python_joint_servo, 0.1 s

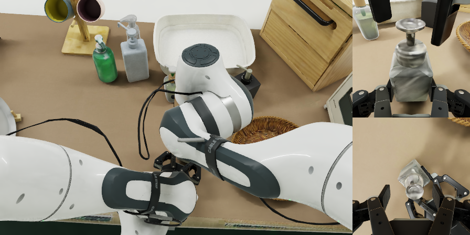R joints -19 -9 59 -129 9 124 96, 377 -45 113, 1 -1 -100, -87 -49 -1, 69. L joints -30 6 -34 -146 125 133 -152, 366 -45 31, 85 -32 -42, -35 -93 0, 49. Camera -3 1 851, 52 -1 -86, 4 -100 4
right.servo_j([-0.333, -0.152, 1.023, -2.253, 0.162, 2.163, 1.675])
right.gripper.move(0.069)
left.servo_j([-0.522, 0.100, -0.590, -2.549, 2.186, 2.323, -2.653])
left.gripper.move(0.049)

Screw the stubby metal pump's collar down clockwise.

right.servo_j([-0.301, -0.292, 0.918, -2.247, 0.264, 2.039, 1.536])
right.gripper.move(0.068)
left.servo_j([-0.521, 0.101, -0.591, -2.550, 2.187, 2.328, -2.653])
left.gripper.move(0.010)
